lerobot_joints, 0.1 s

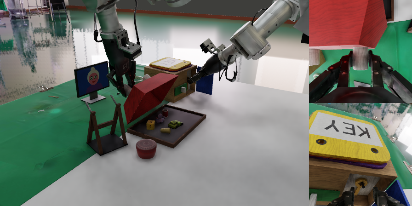R joints 34 35 -167 83 -30 -65 -175, 430 -306 77, 72 -31 -62, -17 -95 28, 37. L joints -75 -11 135 -32 -63 73 94, 507 83 133, 7 -35 -94, 19 93 -33, 31. Camera -96 820 501, 50 -76 -40, -84 -55 0
{"right_j1.pos": 33.5, "right_j2.pos": 35.2, "right_j3.pos": -166.9, "right_j4.pos": 83.3, "right_j5.pos": -30.4, "right_j6.pos": -65.3, "right_j7.pos": -175.1, "right_grip.pos": 31, "left_j1.pos": -75.2, "left_j2.pos": -11.5, "left_j3.pos": 134.8, "left_j4.pos": -31.6, "left_j5.pos": -62.9, "left_j6.pos": 72.9, "left_j7.pos": 94.1, "left_grip.pos": 26}

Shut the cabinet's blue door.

{"right_j1.pos": 31.5, "right_j2.pos": 37.1, "right_j3.pos": -165.9, "right_j4.pos": 91.2, "right_j5.pos": -29.9, "right_j6.pos": -71.5, "right_j7.pos": -174.7, "right_grip.pos": 0, "left_j1.pos": -75.2, "left_j2.pos": -11.5, "left_j3.pos": 134.8, "left_j4.pos": -31.6, "left_j5.pos": -62.9, "left_j6.pos": 72.9, "left_j7.pos": 94.1, "left_grip.pos": 0}
